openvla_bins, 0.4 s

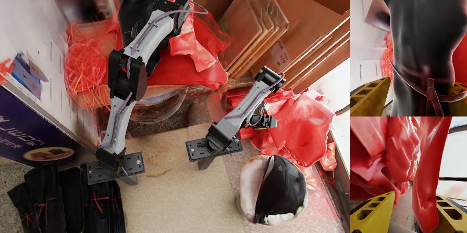R 469 46 1157, 90 30 31, 37 -15 -92, 53. L -113 -295 900, -59 -5 81, 79 16 59, 78. Camera 1313, 0 -38 -93

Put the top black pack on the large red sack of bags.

129 128 128 128 128 128 46 128 127 128 129 129 128 106
